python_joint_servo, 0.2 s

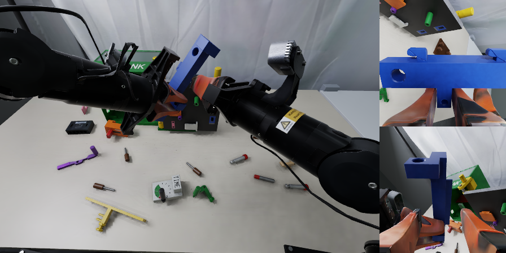R joints 52 64 -30 26 -29 15, 250 -45 322, 77 64 -2, 52 -63 -58, 50. L joints -34 73 -55 -28 25 -48, 257 14 281, 51 -65 -56, 17 -56 81, 16. Camera -14 -12 481, 72 0 -70, 0 -100 0
right.servo_j([0.900, 1.110, -0.515, 0.445, -0.501, 0.256])
right.gripper.move(0.050)
left.servo_j([-0.602, 1.274, -0.964, -0.493, 0.430, -0.835])
left.gripper.move(0.016)

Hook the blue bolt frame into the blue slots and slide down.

right.servo_j([0.900, 1.115, -0.507, 0.440, -0.507, 0.248])
right.gripper.move(0.049)
left.servo_j([-0.607, 1.297, -0.960, -0.485, 0.391, -0.831])
left.gripper.move(0.000)
